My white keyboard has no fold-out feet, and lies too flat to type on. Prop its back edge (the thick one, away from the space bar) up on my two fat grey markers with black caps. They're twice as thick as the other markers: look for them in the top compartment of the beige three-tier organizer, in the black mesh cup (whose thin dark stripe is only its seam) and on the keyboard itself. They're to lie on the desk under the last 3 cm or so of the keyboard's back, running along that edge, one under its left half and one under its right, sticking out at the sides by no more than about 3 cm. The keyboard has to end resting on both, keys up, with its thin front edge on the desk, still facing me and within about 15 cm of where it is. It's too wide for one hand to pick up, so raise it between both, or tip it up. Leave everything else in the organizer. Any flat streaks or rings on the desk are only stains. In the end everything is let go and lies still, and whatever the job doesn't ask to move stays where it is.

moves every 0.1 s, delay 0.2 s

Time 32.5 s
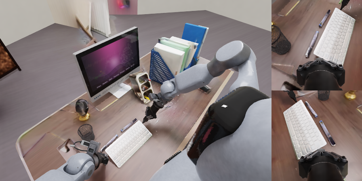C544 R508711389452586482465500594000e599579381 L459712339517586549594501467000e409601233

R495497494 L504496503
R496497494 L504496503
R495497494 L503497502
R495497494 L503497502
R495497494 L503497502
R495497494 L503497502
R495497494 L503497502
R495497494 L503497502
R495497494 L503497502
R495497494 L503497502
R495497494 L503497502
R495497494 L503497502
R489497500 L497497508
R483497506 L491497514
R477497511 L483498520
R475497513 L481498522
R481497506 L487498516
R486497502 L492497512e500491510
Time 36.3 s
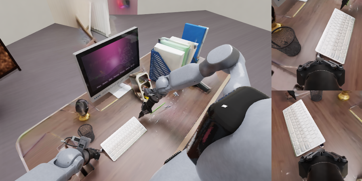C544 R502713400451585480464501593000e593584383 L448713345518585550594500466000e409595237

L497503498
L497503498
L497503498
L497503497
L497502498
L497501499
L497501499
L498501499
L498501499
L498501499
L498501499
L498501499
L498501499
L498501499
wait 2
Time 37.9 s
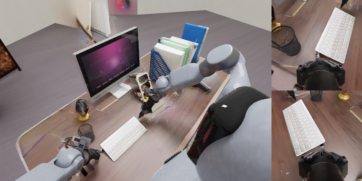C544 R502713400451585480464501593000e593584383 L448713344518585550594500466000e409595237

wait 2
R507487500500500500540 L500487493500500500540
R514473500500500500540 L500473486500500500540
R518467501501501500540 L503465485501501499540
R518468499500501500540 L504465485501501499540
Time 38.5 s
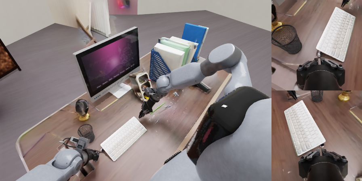C544 R504709400451585480464501593017e595582382 L446710342517585549594500467018e410594233

R518468498500500500540 L503466485501500500540
R518468499500500500537 L504466485501500500536
R510481499500500500523 L505479492501501499521
R503495499500500500510e508501498 L504492499501501499509e502496496
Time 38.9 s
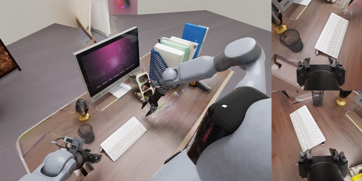C544 R512694400451585481464501593079e606574377 L446695334517585549594500467081e413594218

R502501498e504504500 L502499500e500494502
R500501498
hold
hold
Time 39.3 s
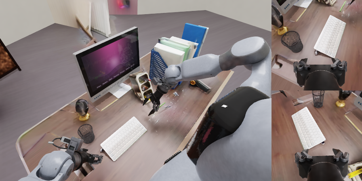C544 R513692400451585481464500593088e609573376 L447693334518585550594500467089e414594214

hold
hold
hold
hold
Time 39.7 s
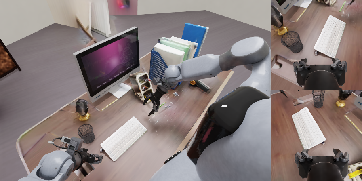C544 R513693400451585481464501593088e609573376 L447693334518585550594499466089e414594214

hold
hold
hold
hold
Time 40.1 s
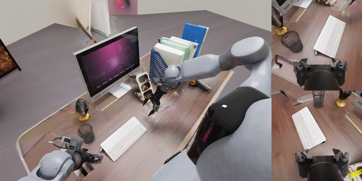C544 R513693400451585481464501593088e609573376 L447693334518585550594499466089e414594214

hold
hold
hold
hold
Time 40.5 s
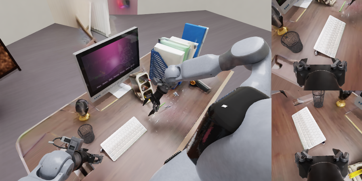C544 R513693400451585481464501593088e609573376 L447693334518585550594499466089e414594214

done
